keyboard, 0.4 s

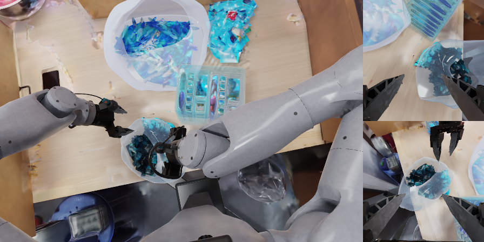R -105 676 65, -49 87 9, 18 0 98, 82. L -262 752 182, 50 87 5, 44 -20 -87, 83. Camera 856, -8 97 24, 100 9 0

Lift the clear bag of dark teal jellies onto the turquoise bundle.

R> a4 f15 s13 q2 l1 x1
